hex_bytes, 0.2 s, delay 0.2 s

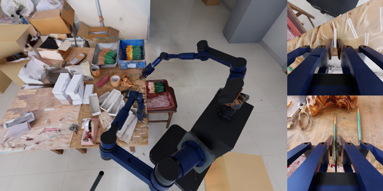R -37 1058 1027, -65 74 -16, -24 -1 97, 10. L -26 1061 534, 0 100 -1, -35 0 -94, 11. Camera 1077, -1 80 60, 100 1 0

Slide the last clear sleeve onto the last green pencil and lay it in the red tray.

8158007C0800800800F837FF8087CA800800800F29
